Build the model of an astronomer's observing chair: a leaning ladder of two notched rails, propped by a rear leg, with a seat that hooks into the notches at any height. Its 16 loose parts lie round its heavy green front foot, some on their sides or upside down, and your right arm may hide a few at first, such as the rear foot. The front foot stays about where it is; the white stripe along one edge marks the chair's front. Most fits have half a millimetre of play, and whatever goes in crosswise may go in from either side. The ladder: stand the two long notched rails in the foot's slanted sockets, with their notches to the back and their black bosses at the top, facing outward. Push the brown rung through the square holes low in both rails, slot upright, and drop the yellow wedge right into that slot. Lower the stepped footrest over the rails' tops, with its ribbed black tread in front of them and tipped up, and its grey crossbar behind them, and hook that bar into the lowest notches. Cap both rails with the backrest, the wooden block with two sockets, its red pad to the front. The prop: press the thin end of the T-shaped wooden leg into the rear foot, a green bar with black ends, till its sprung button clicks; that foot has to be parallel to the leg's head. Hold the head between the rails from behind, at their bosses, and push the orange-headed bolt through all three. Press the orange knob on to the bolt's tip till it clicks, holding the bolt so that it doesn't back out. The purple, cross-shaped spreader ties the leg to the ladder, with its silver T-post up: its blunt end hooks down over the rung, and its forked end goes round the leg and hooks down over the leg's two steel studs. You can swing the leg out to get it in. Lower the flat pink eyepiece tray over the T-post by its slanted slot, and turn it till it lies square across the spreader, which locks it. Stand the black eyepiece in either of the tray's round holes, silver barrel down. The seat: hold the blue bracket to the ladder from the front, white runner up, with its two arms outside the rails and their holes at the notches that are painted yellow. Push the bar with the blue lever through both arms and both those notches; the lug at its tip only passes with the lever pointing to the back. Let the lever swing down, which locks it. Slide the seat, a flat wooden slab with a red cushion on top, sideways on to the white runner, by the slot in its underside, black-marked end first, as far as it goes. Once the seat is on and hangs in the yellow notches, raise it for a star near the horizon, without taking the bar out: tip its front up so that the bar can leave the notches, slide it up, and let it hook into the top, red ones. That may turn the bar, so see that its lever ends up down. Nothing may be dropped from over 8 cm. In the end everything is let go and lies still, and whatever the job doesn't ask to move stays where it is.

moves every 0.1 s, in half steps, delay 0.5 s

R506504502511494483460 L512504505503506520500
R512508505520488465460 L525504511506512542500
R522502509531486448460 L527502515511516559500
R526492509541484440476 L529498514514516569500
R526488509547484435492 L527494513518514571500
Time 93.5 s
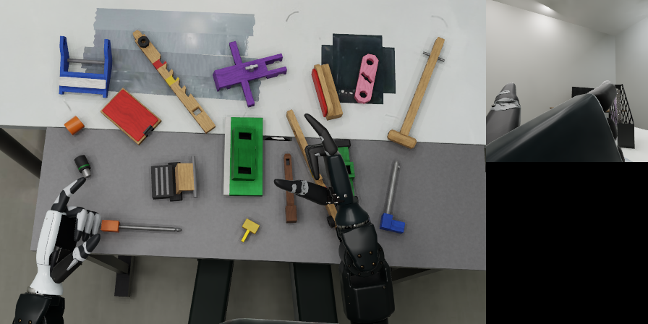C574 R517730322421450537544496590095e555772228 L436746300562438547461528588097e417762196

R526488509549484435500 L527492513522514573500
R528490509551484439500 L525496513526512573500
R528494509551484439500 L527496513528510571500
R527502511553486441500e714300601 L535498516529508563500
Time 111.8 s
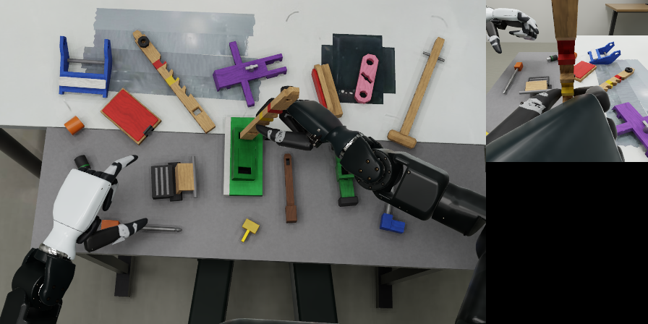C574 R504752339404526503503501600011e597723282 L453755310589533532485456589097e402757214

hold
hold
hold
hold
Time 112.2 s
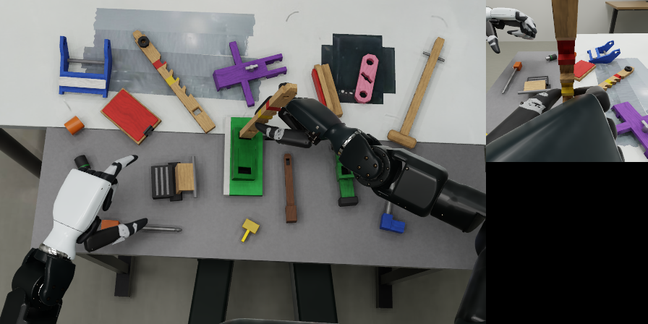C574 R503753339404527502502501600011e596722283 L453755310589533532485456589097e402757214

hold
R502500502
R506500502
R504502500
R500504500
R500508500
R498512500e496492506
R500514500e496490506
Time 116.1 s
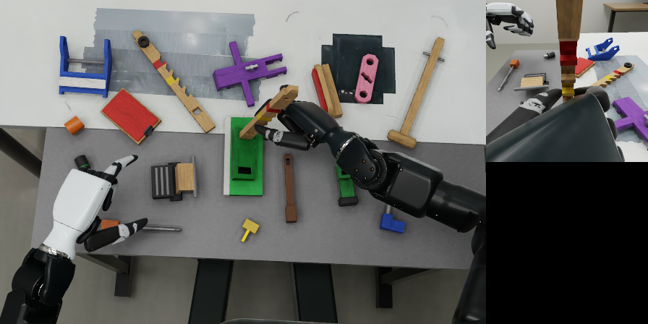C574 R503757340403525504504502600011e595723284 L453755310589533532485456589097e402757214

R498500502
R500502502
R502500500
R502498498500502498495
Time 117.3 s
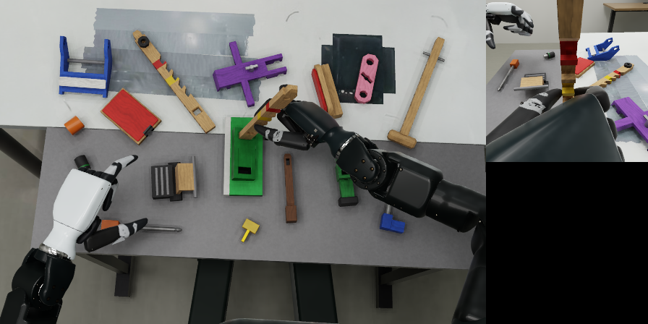C574 R503757340403525503504502600011e595723284 L453755310589533532485456589097e402757214

R496512500
R496514500
R496516498
R498520496498500498495
R498522494
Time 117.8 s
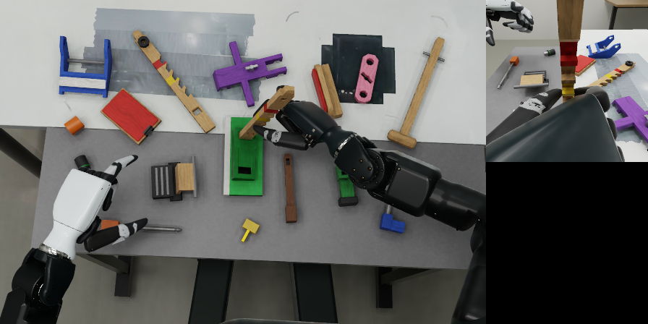C574 R503758340404527503503501600011e594722284 L453755310589533532485456589097e402757214

R500526494496500496495
R500524494
R500520494
R502520494
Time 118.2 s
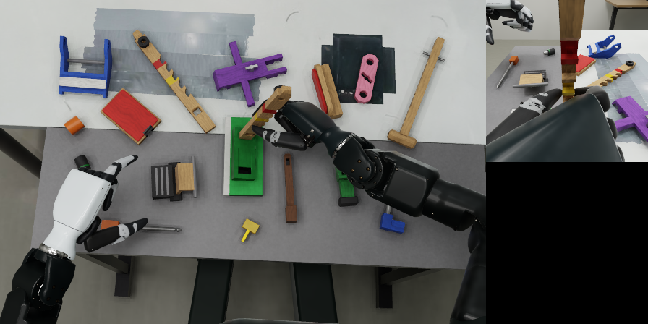C574 R502759340404527503503501600011e593723284 L453755310589533532485456589097e402757214

R502518494
R502516494
R502516494
R502516494
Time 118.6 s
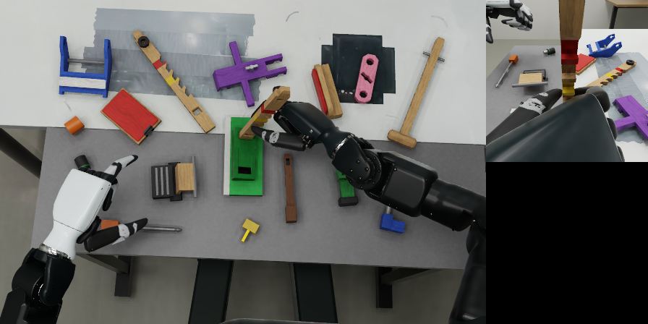C574 R502760340404527503503501600011e593723284 L453755310589533532485456589097e402757214

R502514496
R502514496
R502514496
R502514496
R502514496
R502514496
R502512496
R502514496
R502514496
R502512496
R502514496498500498521
R502514496498500498521
R502512496498500498509
R494486500
R492478504
R492482502
R494484502
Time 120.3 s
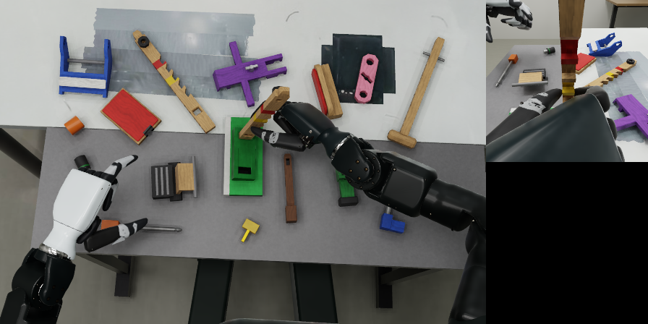C574 R502762340404529503503502600015e593724284 L453755310589533532485456589097e402757214

R494488502
R498494502
hold
hold
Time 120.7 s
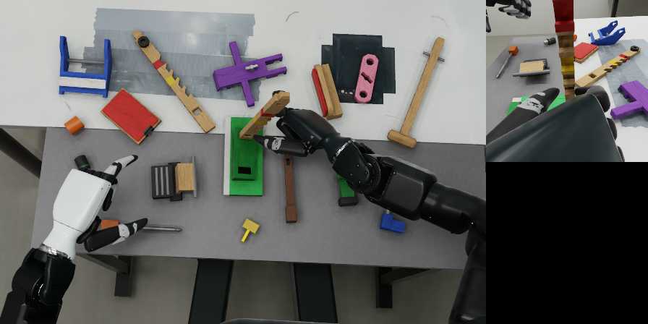C574 R503765339405531502504504600019e593725284 L453755310589533532485456589097e402757214

hold
R534500504 L509504516499510518460
R566502506 L520506531500520538460
R598492489502500508500 L527496549505528554469
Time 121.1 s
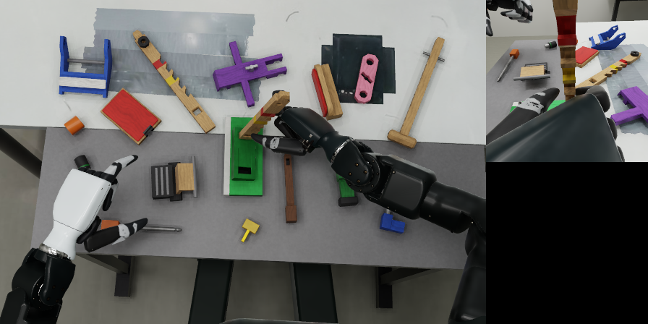C574 R502764339405530502503503600019e593724284 L453755310589533532485456589097e402757214

R615484472505500514500 L531486558507532562486
R622478451511504513500 L534486576507536566500
R623472443515510511500 L535486590510538568500
R623472439518518505500e596498391 L536494610510540568500
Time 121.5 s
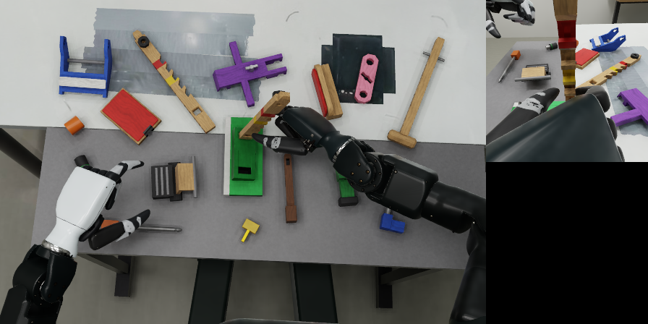C574 R504762339404528501502502600019e595724283 L455756311587540527492456590066e400756218

R625476439524526499500e590496381 L541502624509540566500
R627494433525534489500 L537514636509534562500
R626512429525540477500 L541522634507534558500
R604522426520538469500 L534534614505528550500e584410620
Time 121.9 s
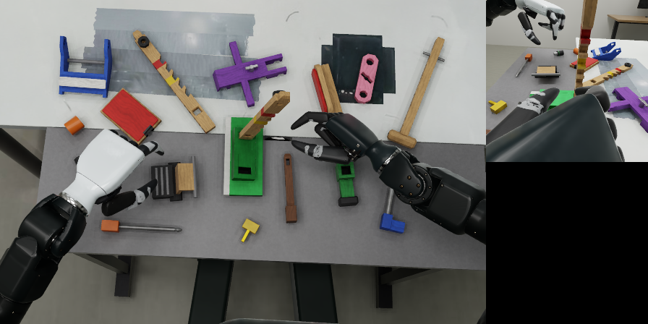C574 R522756332402518502501494600019e609722272 L460758321567574509531461587042e396747244

R582528428516534467500 L531536598504524542500e578400602
R559524435510528469500 L511544565506516532500
R547520441507524472500 L500546542505508524500
R526512463501512484500 L505532514501504510500e525486517
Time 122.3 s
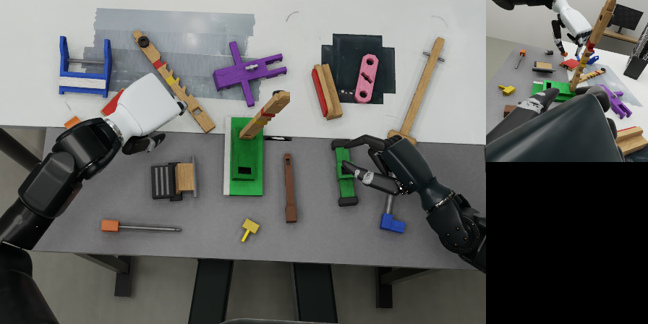C574 R544750321404518523518472594019e625720253 L465764344527596500566481572042e404733274

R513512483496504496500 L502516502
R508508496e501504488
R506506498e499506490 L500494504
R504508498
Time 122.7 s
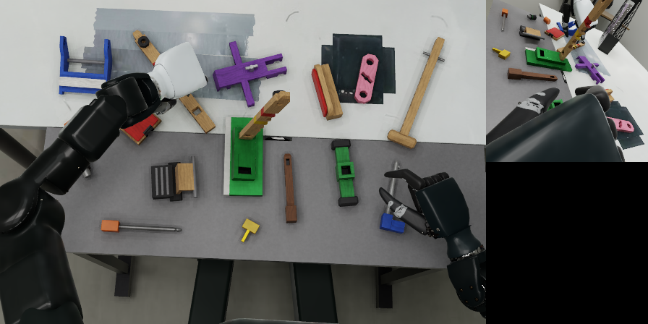C574 R558752310418532547530454583019e632716239 L469772361503600501578497562042e418720291

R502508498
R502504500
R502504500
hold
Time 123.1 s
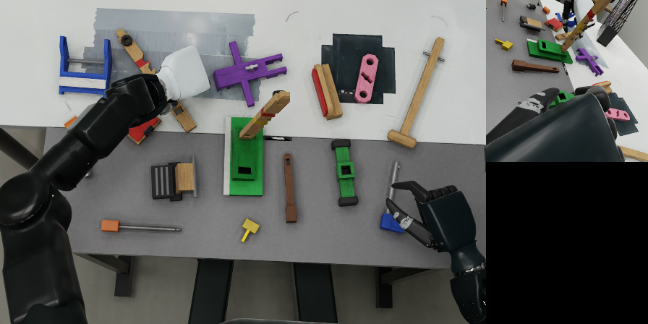C574 R561752307421535550531452582019e633715235 L470776361498600500580501560042e421719292

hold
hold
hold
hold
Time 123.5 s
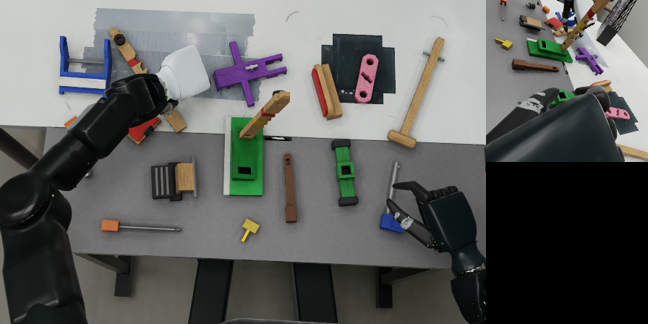C574 R561753306421535550531453582019e633715235 L470776361499600500580501560042e421719292

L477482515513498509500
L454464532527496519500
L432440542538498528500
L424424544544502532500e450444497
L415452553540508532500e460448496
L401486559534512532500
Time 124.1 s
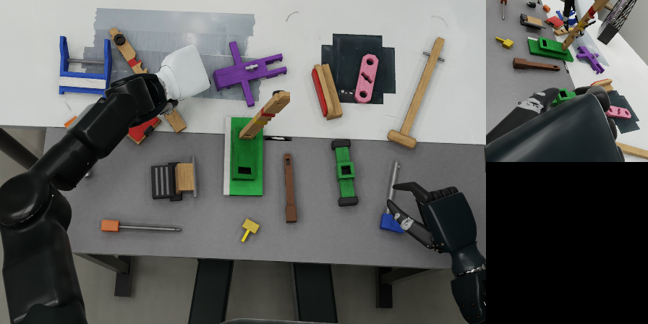C574 R561753306421536550531453583019e633715234 L469776362498600502579500561042e420718292

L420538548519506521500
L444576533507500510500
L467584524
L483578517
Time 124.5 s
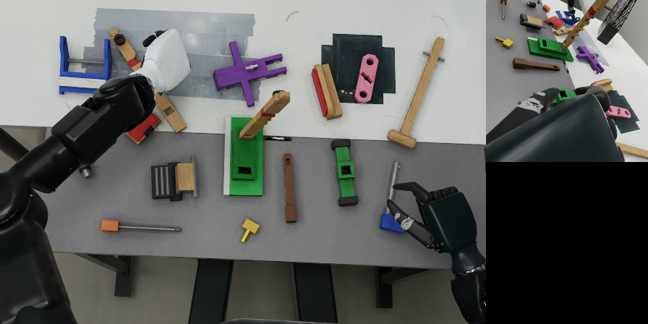C574 R561753306421536550531453583020e633715234 L457765370482594528580498560042e413714291

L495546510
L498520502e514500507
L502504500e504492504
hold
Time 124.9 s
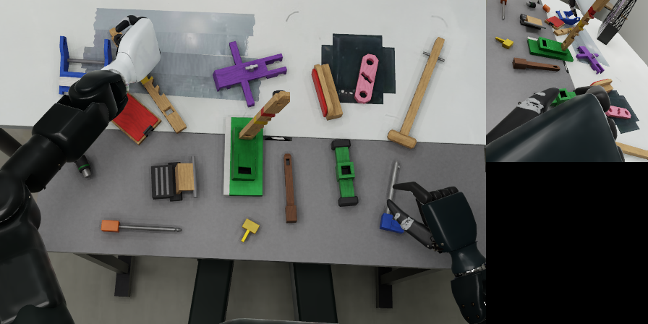C574 R561753306421536550531453583020e633715234 L443770380472586542582499557042e413713291

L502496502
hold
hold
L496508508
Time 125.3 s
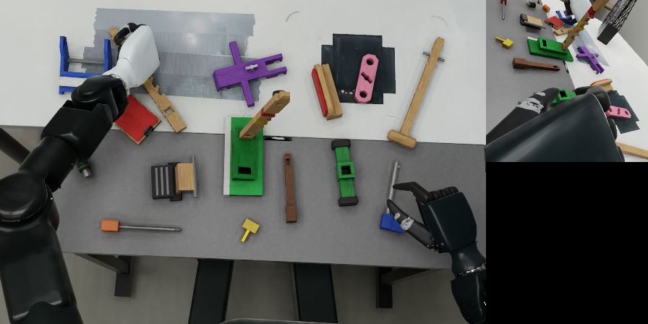C574 R561753306421536550531453583020e633715234 L441778382472587540582500557042e418717292

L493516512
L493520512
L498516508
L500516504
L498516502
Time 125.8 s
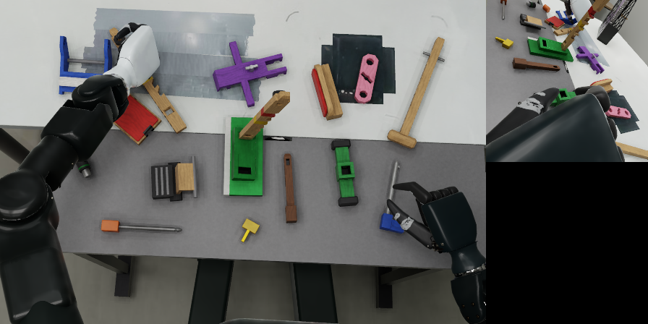C574 R561753306421536550531453583020e633715234 L441778382472587541582500557042e418717292

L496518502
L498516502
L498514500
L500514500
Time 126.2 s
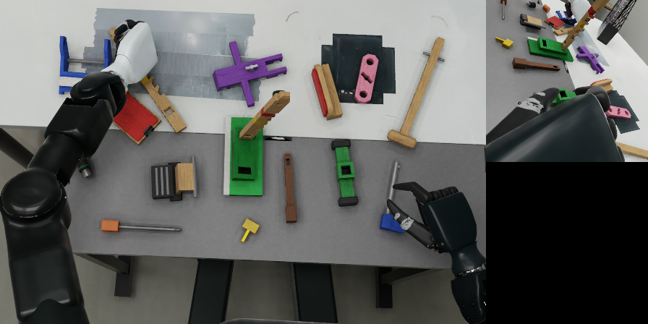C574 R561753306421536550531453583020e633715234 L440780385472587541582499557042e422719293

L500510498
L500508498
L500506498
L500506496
